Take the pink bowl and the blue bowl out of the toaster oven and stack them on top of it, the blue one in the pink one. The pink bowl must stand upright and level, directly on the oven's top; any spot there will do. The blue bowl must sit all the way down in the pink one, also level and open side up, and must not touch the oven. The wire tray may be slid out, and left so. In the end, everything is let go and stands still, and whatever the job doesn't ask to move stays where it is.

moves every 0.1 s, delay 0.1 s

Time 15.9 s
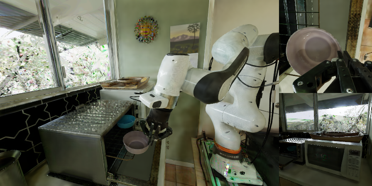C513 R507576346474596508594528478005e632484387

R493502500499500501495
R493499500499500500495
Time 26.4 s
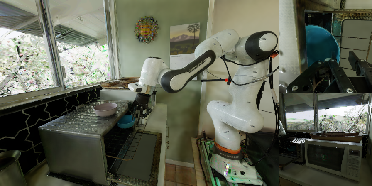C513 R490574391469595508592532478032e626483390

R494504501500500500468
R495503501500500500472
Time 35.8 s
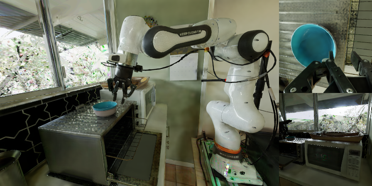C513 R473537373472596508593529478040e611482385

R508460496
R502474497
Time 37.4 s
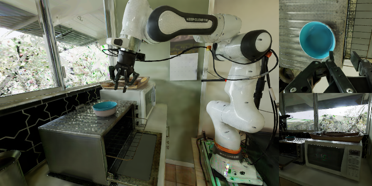C513 R475525372471595508593530478040e612482385

hold
hold
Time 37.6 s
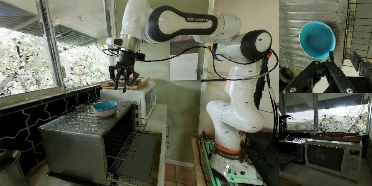C513 R475525372471595508593530478040e612482385

hold
hold
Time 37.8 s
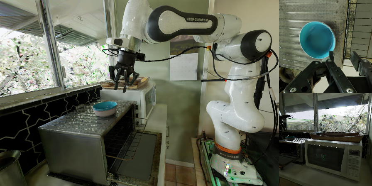C513 R475525372471595508593530478040e612482385

hold
hold
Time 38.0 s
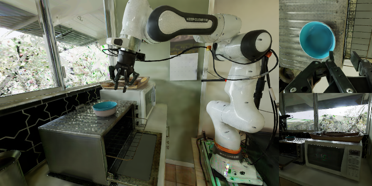C513 R475525372471595508593530478040e612482385

hold
hold
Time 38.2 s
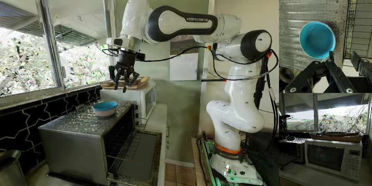C513 R475525372471595508593530478040e612482385

hold
hold
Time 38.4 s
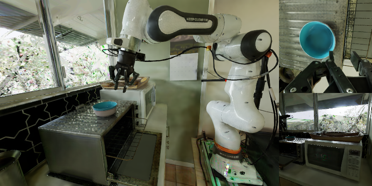C513 R475525372471595508593530478040e612482385

done
